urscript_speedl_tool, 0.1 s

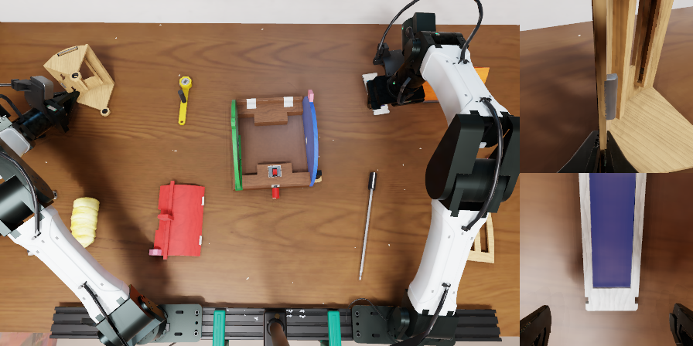R 303 747 436, -3 99 16, 99 0 16, 72. L -464 761 464, 51 29 81, 86 -5 -52, 3. Camera 786, 0 95 32, 100 0 0

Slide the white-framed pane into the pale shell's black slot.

speedl(in_tool([0.000, 0.000, 0.000, 0.00, 0.00, 0.00]), a=5) # right
rq_move(52) # right
speedl(in_tool([0.033, -0.002, -0.010, 0.00, 0.00, 0.00]), a=5) # left
rq_move(255) # left
